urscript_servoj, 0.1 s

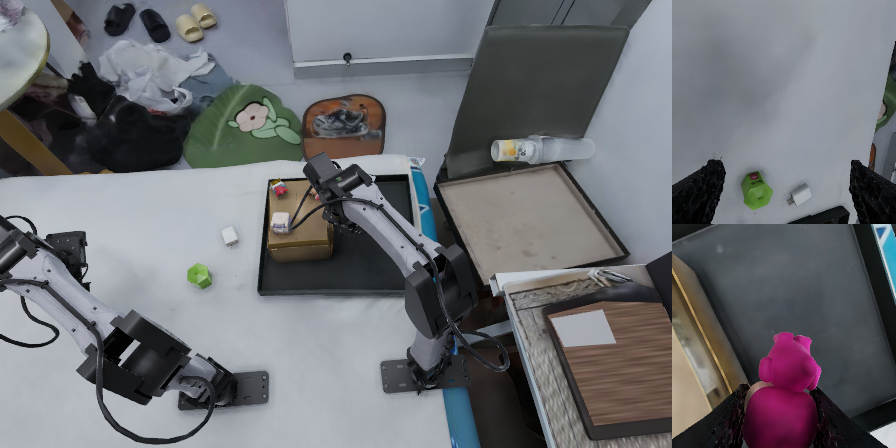R joints 30 99 89 -68 18 54, 337 -95 155, 31 -18 -93, -45 -89 2, 38. L joints 52 86 88 -68 12 -46, 238 476 227, 40 18 -90, 91 4 42, 78. Camera -111 -38 959, 48 -2 -88, -8 -100 -2
servoj([0.5229, 1.7285, 1.5465, -1.1865, 0.3211, 0.9430]) # right
rq_move(151) # right
servoj([0.9033, 1.4958, 1.5314, -1.1857, 0.2097, -0.7972]) # left
rq_move(43) # left

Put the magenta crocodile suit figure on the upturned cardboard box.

servoj([0.5816, 1.7681, 1.6333, -1.1626, 0.2699, 0.8061]) # right
rq_move(163) # right
rq_move(44) # left
